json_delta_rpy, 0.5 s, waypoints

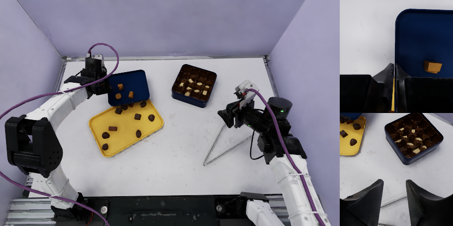R 325 -238 209, 74 54 -39, 59 -81 0, 39. L 501 251 93, 63 12 -77, 21 -98 3, 2. Camera 25 -43 803, 44 1 -90, -1 -100 -1

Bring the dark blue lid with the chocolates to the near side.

{"right": {"position": {"x": 0.1, "y": 0.0, "z": 0.1}, "rotation": {"roll": 0.0, "pitch": -0.1, "yaw": 0.0}}, "left": {"position": {"x": -179.7, "y": -112.0, "z": 19.3}, "rotation": {"roll": -1.9, "pitch": -5.7, "yaw": -6.0}, "grip": 0.00}}
